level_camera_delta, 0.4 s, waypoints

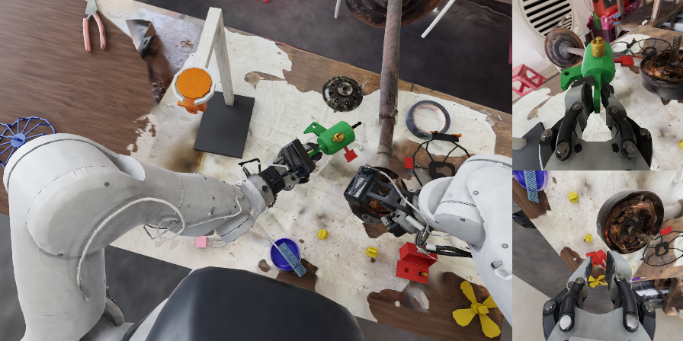R 277 604 76, -5 100 5, 56 -1 83, 20. L 135 628 224, 79 14 60, 56 23 -80, 9. Camera 833, 0 96 27, 100 0 0

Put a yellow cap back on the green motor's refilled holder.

R539642432495480495499 L500500500500500500491
